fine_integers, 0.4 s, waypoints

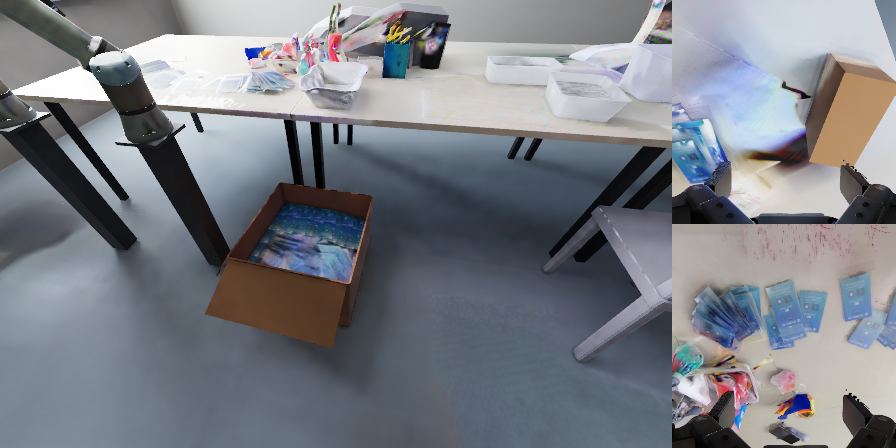R 369 -368 426, 48 -3 -88, 3 100 -2, 88. L 586 492 238, 33 -29 -90, 56 82 -5, 88. Camera -739 -1131 450, 68 15 -72, 20 -98 -2
36937,-36800,42627,336,26432,-367,8760,58586,49156,23827,7845,25972,-2517,8760

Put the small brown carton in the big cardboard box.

36938,-36800,42628,336,26432,-367,8760,61777,59931,11077,9836,23573,-3173,8760
